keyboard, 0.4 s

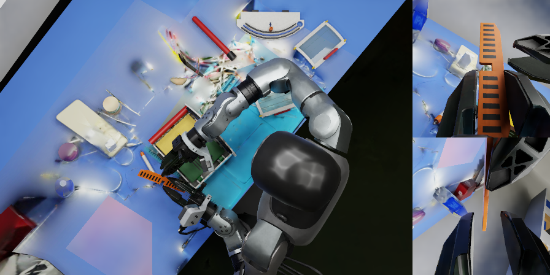R -104 1049 111, -70 38 -60, 16 -74 -65, 23. L -92 1076 77, -83 -5 56, 51 -50 70, 23. Camera 1206, 0 98 18, 100 0 0

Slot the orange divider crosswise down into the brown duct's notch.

R> a5 f3 s4 x1 L> x23
